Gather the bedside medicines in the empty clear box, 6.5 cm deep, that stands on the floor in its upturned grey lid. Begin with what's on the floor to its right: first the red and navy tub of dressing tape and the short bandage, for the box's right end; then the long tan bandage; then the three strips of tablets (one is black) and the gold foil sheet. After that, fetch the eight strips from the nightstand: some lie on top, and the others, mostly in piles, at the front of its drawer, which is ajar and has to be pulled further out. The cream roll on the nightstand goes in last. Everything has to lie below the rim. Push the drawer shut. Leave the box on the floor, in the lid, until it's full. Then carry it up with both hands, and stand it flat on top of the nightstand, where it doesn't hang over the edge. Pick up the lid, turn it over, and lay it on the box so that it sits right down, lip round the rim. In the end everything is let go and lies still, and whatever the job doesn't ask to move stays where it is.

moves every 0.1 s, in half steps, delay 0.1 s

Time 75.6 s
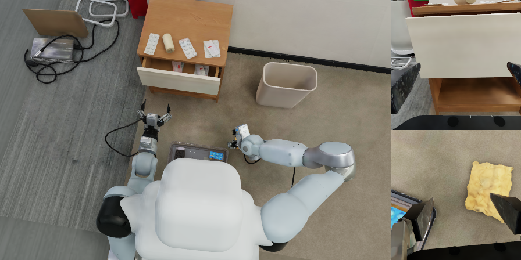C572 R557863352491594533596498529072e622730294 L462790381513508599599503487101e440779217

hold
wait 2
R508506501500504500500
R516514502500510500500
R530526503500516500511
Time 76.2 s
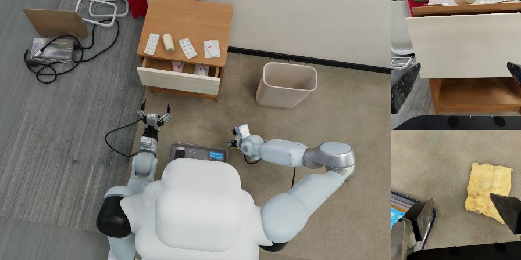C572 R558864352492594533596499527072e622731293 L462790381513508599599503487101e440779217

R537532506500518500511
R541536506500520500517
R541538508500522502512
R525524503498514502507
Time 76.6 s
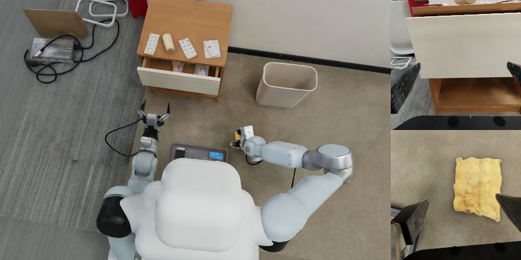C572 R566871353496594534599500513090e621734292 L462790381513508599599503487101e440779217

R523522504500512500511
R521522506500512500510
R524526501500514500507
R515516504500508500500
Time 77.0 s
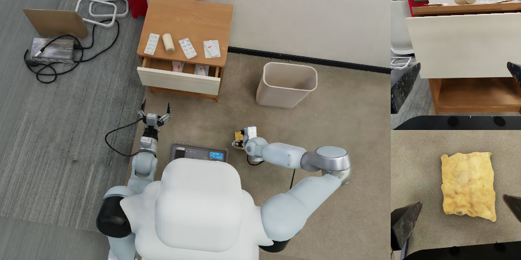C572 R570875354498594534600500505100e620736291 L462790381513508599599503487101e440779217

R506516503
R501516506
R503518506
R503516506
